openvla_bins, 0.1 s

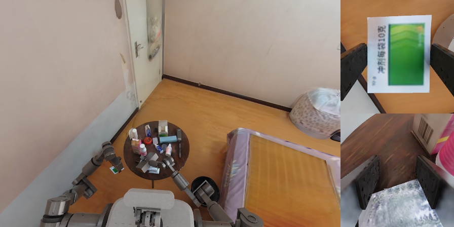R -264 385 1373, -66 7 75, 59 -56 57, 40. L -408 415 1255, -3 69 73, 75 50 -44, 68. Camera 1858, 3 -69 -72

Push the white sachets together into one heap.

129 128 128 127 128 127 108 128 128 128 128 128 128 175
